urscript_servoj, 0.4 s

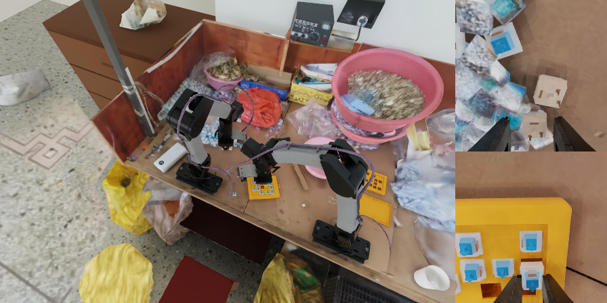R joints 75 115 77 -49 0 -45, 97 63 36, 3 5 -100, 87 50 5, 12. L joints -9 84 37 -44 -1 53, 201 272 24, -1 1 -100, -88 -47 0, 24. Camera -353 0 928, 49 23 -84, 43 -90 0
servoj([1.3110, 2.0039, 1.3444, -0.8526, 0.0086, -0.7795]) # right
rq_move(221) # right
servoj([-0.1516, 1.4664, 0.6519, -0.7644, -0.0126, 0.9269]) # left
rq_move(185) # left

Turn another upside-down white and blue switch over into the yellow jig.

servoj([1.3106, 2.0042, 1.3320, -0.8379, 0.0071, -0.7853]) # right
rq_move(234) # right
servoj([-0.1452, 1.4667, 0.6452, -0.7526, -0.0052, 0.9054]) # left
rq_move(188) # left
